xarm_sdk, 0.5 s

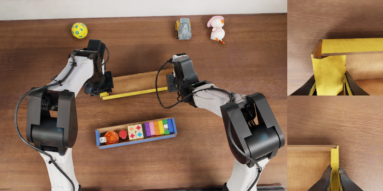R 450 -112 26, 62 8 -78, 14 -99 1, 9. L 396 166 26, 0 -10 -100, 16 -98 10, 31. Camera 33 30 896, 37 -1 -93, -3 -100 0
right.set_servo_cartesian([450.3, -112.3, 25.9, 179.5, -38.5, 8.6])
right.set_gripper_position(73)
left.set_servo_cartesian([396.5, 166.3, 26.3, 174.5, 0.8, 9.2])
left.set_gripper_position(264)

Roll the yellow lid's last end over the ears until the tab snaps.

right.set_servo_cartesian([449.0, -109.6, 25.1, 179.4, -38.1, 9.5])
right.set_gripper_position(4)
left.set_servo_cartesian([399.5, 166.7, 30.2, 175.1, -0.5, 9.8])
left.set_gripper_position(268)
